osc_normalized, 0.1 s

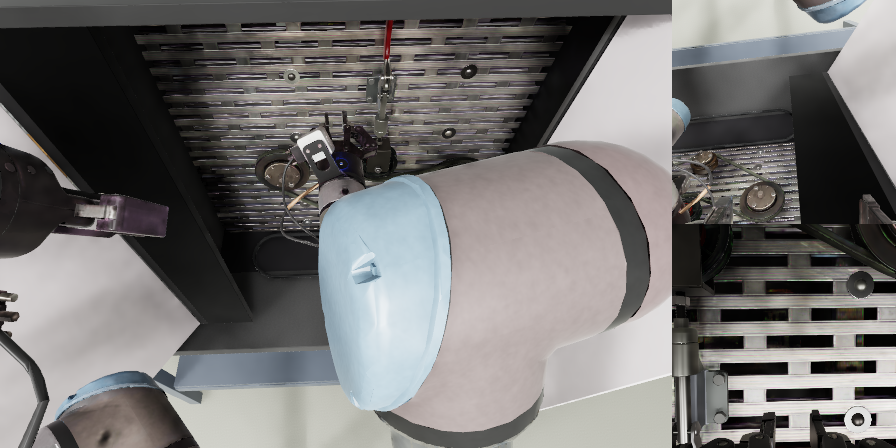R 599 82 504, 99 13 2, -13 99 1, 27. L 260 279 643, 48 0 -88, 2 100 1, 88. Camera 66 45 939, 57 4 -82, 6 -100 0

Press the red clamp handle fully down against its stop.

[0.027, -0.087, 0.135, -0.007, -0.008, -0.007, 0.31, 0.000, 0.000, 0.000, 0.000, 0.000, 0.000, -1.00]
